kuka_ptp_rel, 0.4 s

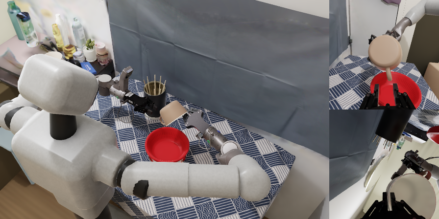R joints -75 114 34 -93 -121 58 -16, 440 -166 247, 38 92 5, -84 37 -41, 7. L joints -43 37 59 -79 -57 0 -63, 413 -28 203, -12 -99 -2, -98 11 16, 29. Camera -336 -506 1154, 60 33 -73, 49 -87 0

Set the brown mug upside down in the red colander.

R: PTP_REL {A1 -3.44, A2 1.14, A3 4.85, A4 3.44, A5 -4.40, A6 2.29, A7 -0.09}
R: GRIP(0.0)
L: PTP_REL {A1 -1.36, A2 0.69, A3 2.25, A4 0.02, A5 -1.52, A6 -1.02, A7 0.66}
L: GRIP(29.8)
